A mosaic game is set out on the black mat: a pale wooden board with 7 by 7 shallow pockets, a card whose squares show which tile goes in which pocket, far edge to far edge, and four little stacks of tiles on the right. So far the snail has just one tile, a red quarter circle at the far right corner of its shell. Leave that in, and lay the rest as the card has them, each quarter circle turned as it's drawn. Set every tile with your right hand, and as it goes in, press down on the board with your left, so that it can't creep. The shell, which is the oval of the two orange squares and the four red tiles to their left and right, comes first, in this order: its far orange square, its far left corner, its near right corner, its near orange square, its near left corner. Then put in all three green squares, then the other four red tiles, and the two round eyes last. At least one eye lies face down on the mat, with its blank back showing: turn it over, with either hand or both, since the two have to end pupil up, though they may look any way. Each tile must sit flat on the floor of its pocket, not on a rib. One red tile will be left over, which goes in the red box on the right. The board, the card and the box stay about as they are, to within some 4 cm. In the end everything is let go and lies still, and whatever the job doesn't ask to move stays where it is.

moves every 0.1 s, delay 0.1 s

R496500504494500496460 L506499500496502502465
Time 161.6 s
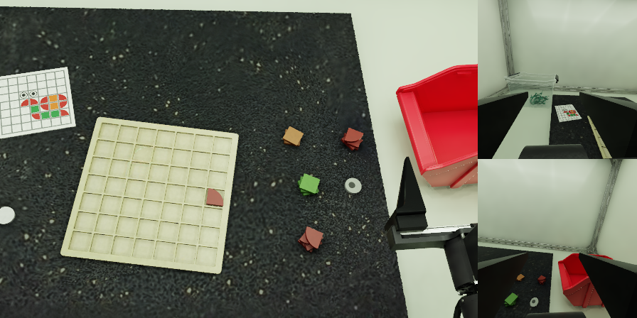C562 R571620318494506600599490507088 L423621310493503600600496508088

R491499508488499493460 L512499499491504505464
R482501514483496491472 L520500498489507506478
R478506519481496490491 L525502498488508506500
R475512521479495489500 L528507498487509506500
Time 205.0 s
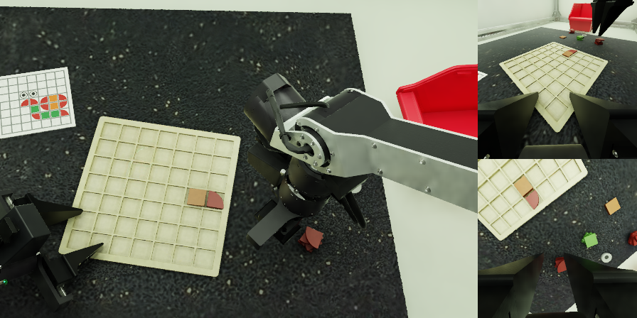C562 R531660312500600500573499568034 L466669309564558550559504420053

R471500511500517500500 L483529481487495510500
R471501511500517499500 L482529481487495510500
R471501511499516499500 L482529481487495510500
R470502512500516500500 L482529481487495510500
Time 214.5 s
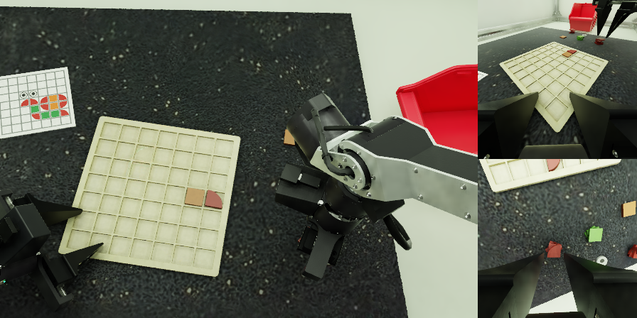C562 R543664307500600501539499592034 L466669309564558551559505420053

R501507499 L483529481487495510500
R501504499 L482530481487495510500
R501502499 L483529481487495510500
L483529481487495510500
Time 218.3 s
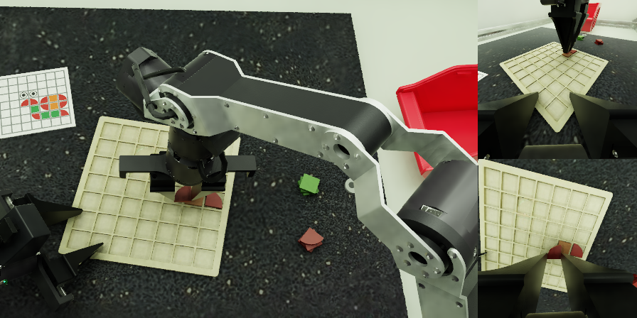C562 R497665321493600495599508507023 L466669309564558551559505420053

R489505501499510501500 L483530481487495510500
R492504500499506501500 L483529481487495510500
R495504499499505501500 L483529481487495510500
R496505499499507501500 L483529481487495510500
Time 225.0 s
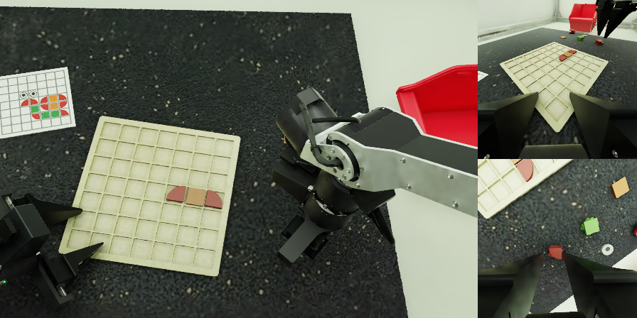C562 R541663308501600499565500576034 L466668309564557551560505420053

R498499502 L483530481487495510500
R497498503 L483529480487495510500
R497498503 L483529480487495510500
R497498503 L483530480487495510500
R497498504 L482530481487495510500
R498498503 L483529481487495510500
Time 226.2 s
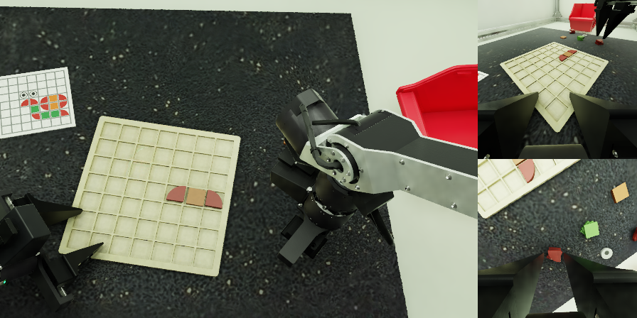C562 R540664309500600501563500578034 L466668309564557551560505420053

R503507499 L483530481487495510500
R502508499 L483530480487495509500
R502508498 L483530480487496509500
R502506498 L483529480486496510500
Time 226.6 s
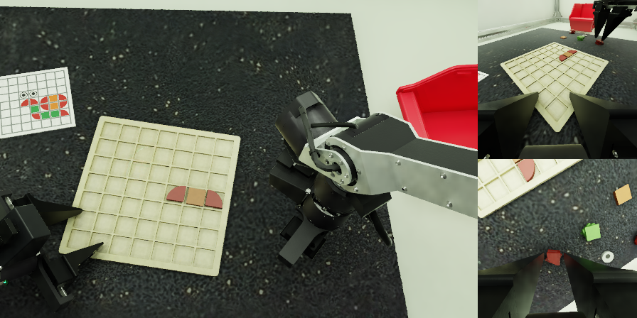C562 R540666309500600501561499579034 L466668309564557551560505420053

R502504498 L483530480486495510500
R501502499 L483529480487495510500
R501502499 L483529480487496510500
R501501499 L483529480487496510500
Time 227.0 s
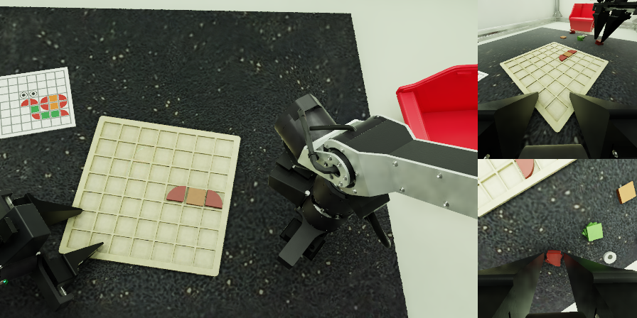C562 R540667309500600501561500579034 L466669309564557551560504420053

R501501499 L483529480487496510500
L483529480487495510500
L483529480487495510500
L483529480487496510500
L482529480487495510500
L483530480487495510500
R501500500500499500482 L483529480487496510500
R501500500500499500482 L483529480487496510500
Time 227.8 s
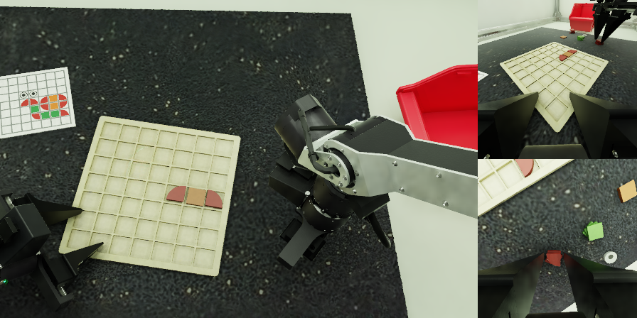C562 R541667309500600500561500579031 L466668309564558551560505420053

R500500500500500500490 L483530480487496510500
R500500500500500500494 L483530480487495510500
R500500500500500500494 L483529480487495510500
R500500500500500500494 L483529480487496510500
R500494500500500500504 L483529480487496510500
R500488500 L483529480487495510500
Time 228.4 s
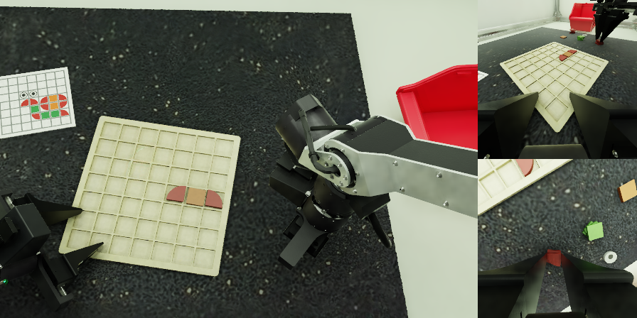C562 R541667309501600500561500579023 L466668309564558551560505420053

R490485503500495501500 L483529480487495509500
R480483507501490503500 L483530480487496510500
R468486508500488503500 L483529480487496510500
R462490508499488503500 L483529480487495509500
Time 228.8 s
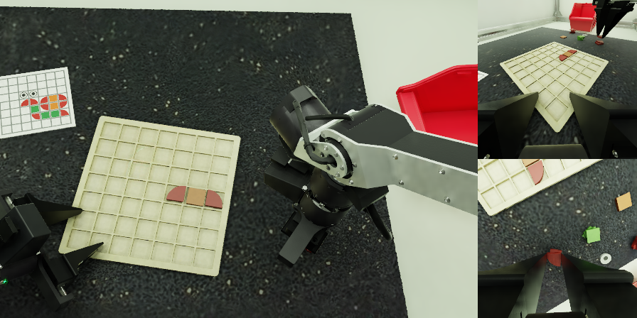C562 R538663309500600499555501583023 L466668309564558551560505420053

R465494507499490502500 L483529480487495509500
R465499506499490502500 L483529480487496509500
R462501506499489502500 L483529480487496510500
R465502505499490502500 L483529480487495510500
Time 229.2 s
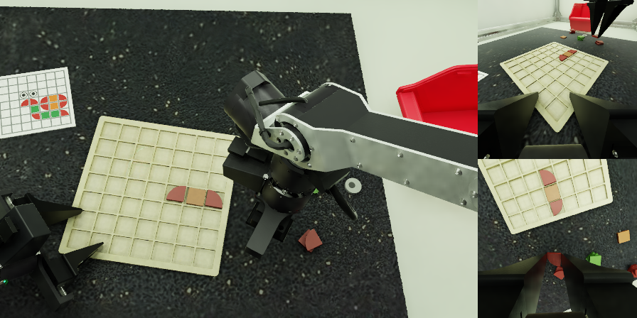C562 R525660312498600498544503590023 L466668309564557551560505420053

R466506505498490502500 L483530480487495510500
R469508504498490502500 L483529480487496510500
R471509504499491501500 L483529480487495510500
R479507502499494501500 L483529480487495510500
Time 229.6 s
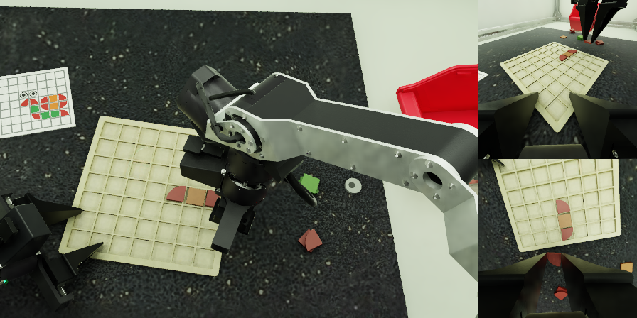C562 R513662313495600496532505595023 L466669309564558551560505420053

R483507502499493501500 L483529480487495510500
R486508502499492502500 L483530480487496510500
R487508501499493502500 L483530480487496509500
R489507501499494502500 L483529480487496509500
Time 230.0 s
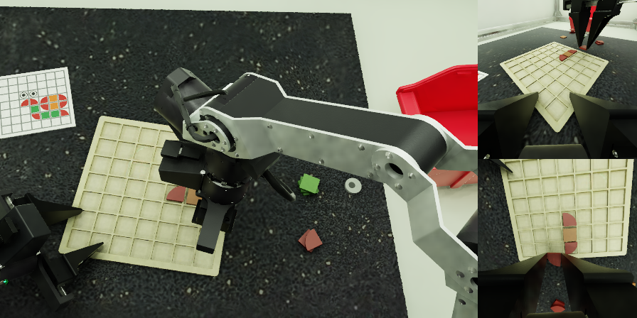C562 R508665314495600494523507597023 L466669309564558551560505420053

R492504501500496501500 L483529480487495510500
R495504501500496501500 L483529480487495510500
R496506500500494502500 L483529480487495510500
R497506500500495502500 L483529480487495510500
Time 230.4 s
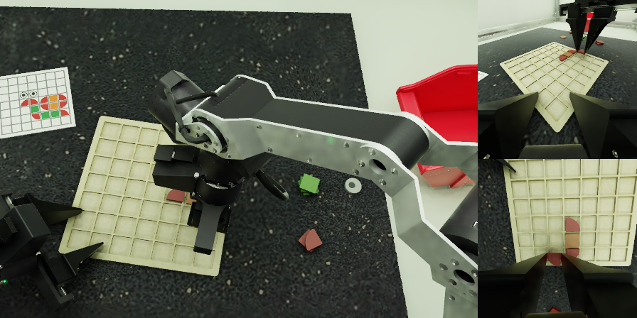C562 R506667314494600493516508598023 L466669309564557551560505420053

R499505500 L483530480487496510500
R501505501 L483529480487496510500
R501503501 L483529480487495510500
L483530480487495510500
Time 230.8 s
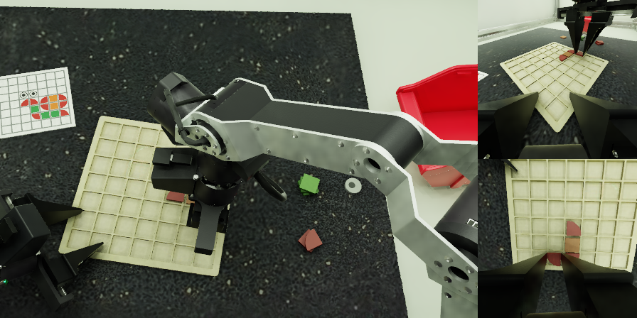C562 R505668314493600493513507599023 L466668309564557551560505420053

L483530480487496510500
L483529480487496510500
L483529480487495510500
L483530480487495510500
L483529480487496510500
L483529480487496510500
R501500502 L483530480487496510500
R501500504 L483530480487496509500
R502500504 L483529480487495509500
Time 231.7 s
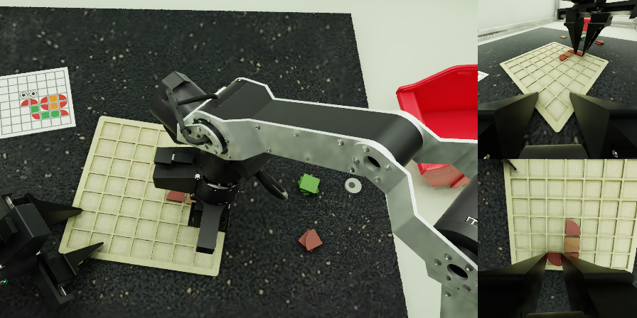C562 R505669315492599493512508599023 L466668309564557551560505420053

R503501502 L483529480487495510500
R503502501 L483529480487495510500
R502501501 L483529480487495510500
L483530480487496510500
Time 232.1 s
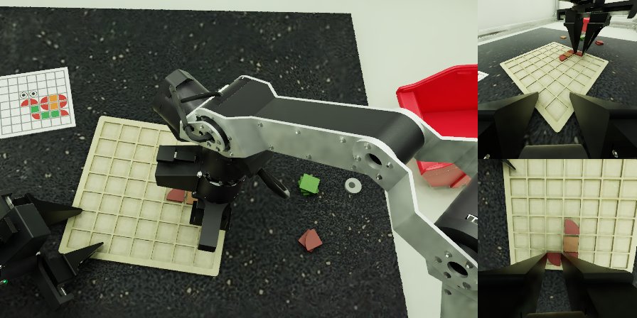C562 R506669315492599493513509599023 L466668309564557551560505420053

L483530480487495510500
L483529480487495510500
L483529480487495510500
L483530480487496510500
L483530480487496510500
L483529480487496510500
L483529480487495510500
R500500500500500500509 L483530480487495510500
R499500499 L483530480487496510500
R499500499500500500514 L483529480487496510500
R499500500500500500507 L483529480487495510500
L483530480487495510500
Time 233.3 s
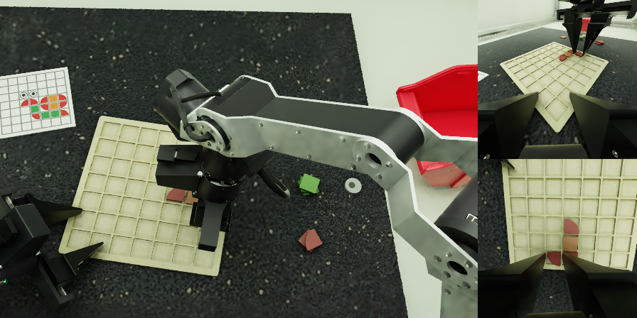C562 R506669315492599492513509599030 L466668309564557551560505420053

L483530480487496509500
L483529480487496509500
L483529480487496510500
L483529480487495510500
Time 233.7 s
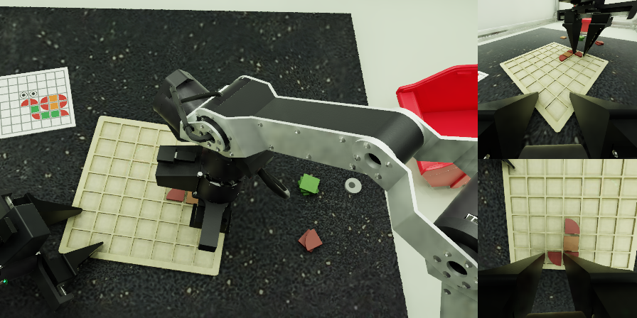C562 R506669315492599493513508599031 L466668309564557551560505420053

R499494499 L483529480487495510500
R499488499 L483530480487495510500
R508484507500503499500 L483530480487495510500
R515481517501506499500 L483529480487496510500
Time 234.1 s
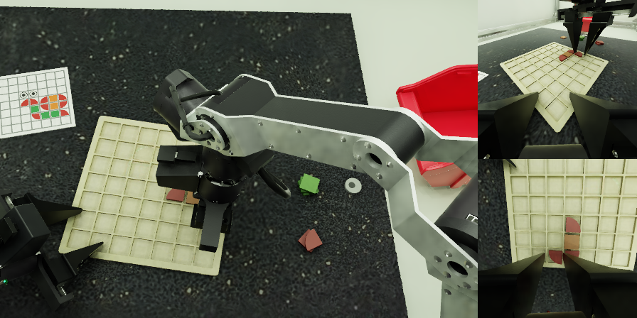C562 R506668315493599491513509599031 L466668309564557551560505420053

R521483526502507499505 L483529480487495510500
R525486530503507499505 L483530480487495510500
R527489530502507498500 L483530480487496510500
R518492520501505499500 L483529480487496510500
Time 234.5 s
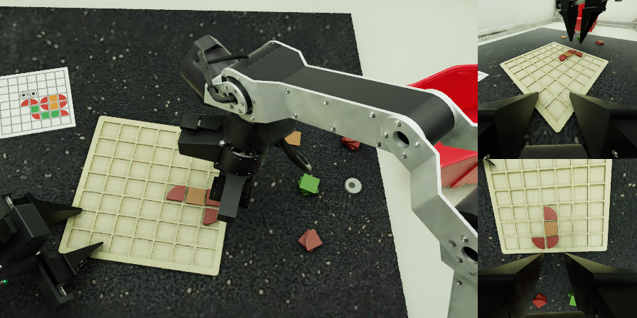C562 R514663324495600494521507597035 L466668309564557551560505420053

R518494520501505499500 L483529480487495510500
R522497523501505499500 L483530480487495510500
R528497529501506498500 L483530480487496510500
R521498521501505499500 L483529480487496510500
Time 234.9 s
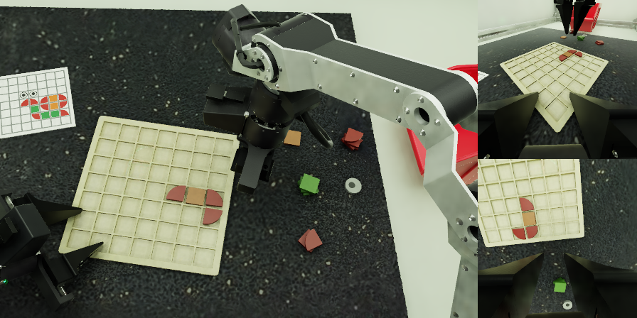C562 R521661333496600496528505596035 L466668309564557551560505420053

R519501520501505499500 L483529480487495510500
R520503521501505499500 L483530480487495510500
R522503522501505498500 L483530480487496510500
R520503519500505498500 L483529480487496509500
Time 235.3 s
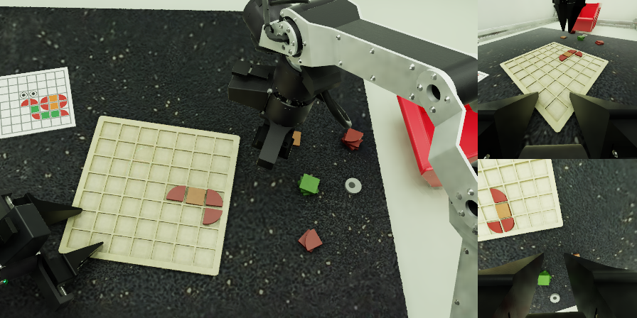C562 R529661341497600498534503594035 L466668309564557551560505420053

R515503514500505499500 L483529480487495510500
R511504511500504499500 L483530480487495510500
R509504509501504499500 L483530480487496510500
R507504508501503499500 L483529480487496510500
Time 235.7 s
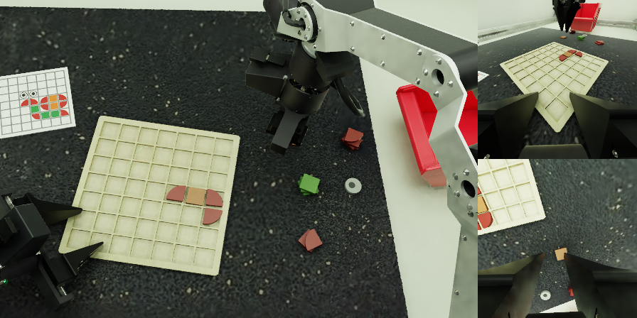C562 R534663346498600498539502592035 L466668309564557551560505420053

R506503506501503499500 L483529480487495510500
R505502505 L483530480487495510500
R503503503501503499500 L483530480487496510500
R501505502501504499500 L483529480487496509500
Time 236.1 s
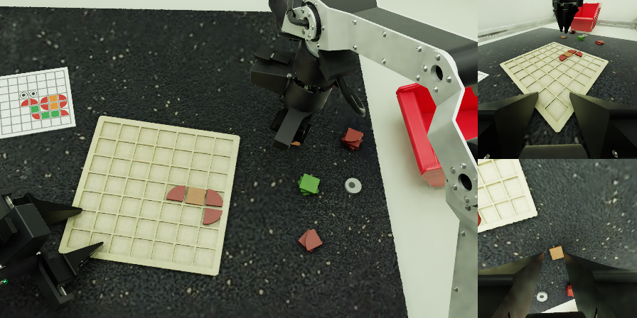C562 R536665348499600499543501591035 L466668309564557551560505420053

R500506501500504499500 L483529480487495509500
R500503500 L483529480487495510500
L483529480487496510500
L483530480487496510500
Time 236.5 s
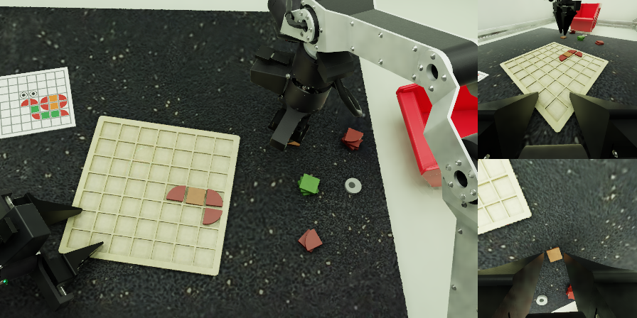C562 R536666349500600499546500589035 L466668309564557551560505420053

L483530480487495510500
L483529480487495510500
L483529480487495510500
L483530480487496510500
L483530480487496509500
R500501500501493500500 L483530480487495509500
R501503500501487500500 L483530480487495510500
R502504499500484500500 L483529480487495510500
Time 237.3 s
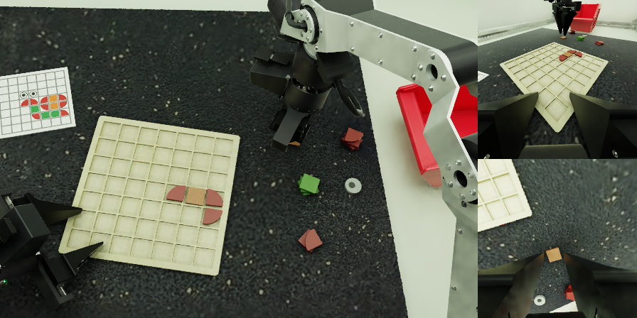C562 R536667350500600500541500591035 L466668309564557551560505420053

R502505499499484500500 L483530480486495510500
R501505499500485500500 L483530480486496510500
R501505499500485500500 L483530480486495510500
R502506499499491500500 L483530480487495510500
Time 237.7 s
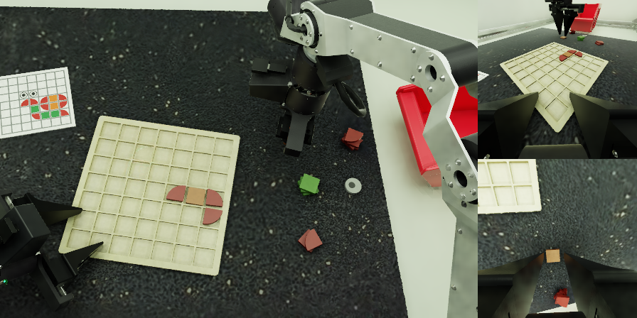C562 R536668349500600501519499598035 L466668309564557551560505420053

R501507500 L483529480487496510500
R501506500 L483529480487495510500
R501504499 L483530480487495510500
R501502499 L483530480487496510500
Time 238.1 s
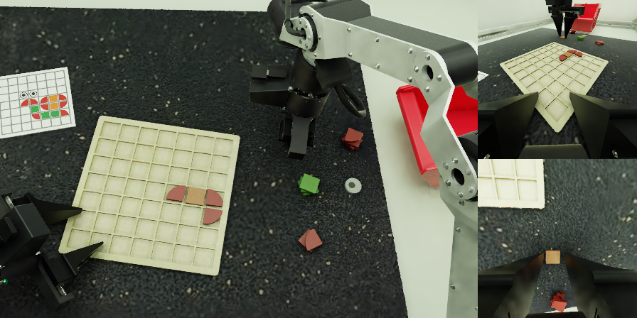C562 R536669349500600500514500599035 L466668309564557551560505420053

L483529480487496510500
L483529480487495510500
L483530480487495510500
L483530480487496510500
L483529480487496510500
L483529480487495510500
L483530480487495510500
L483530480487495510500
R500500500500500500481 L483529480487496510500
R500500500500500500481 L483529480487495510500
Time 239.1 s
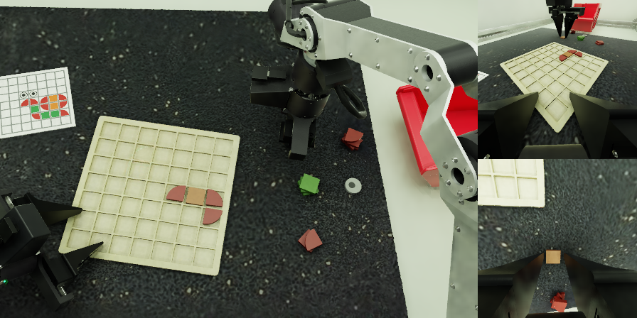C562 R537670349500600500514500599031 L466668309564557551560505420053

R500500500500500500490 L483530480487495510500
R500500500500500500493 L483530480487496510500
R500500500500500500493 L483529480487496510500
R500500500500500500493 L483529480487495510500
R500494500 L483530480487495510500
R500488500 L483530480487496510500
R492483495501500501490 L483529480487496509500
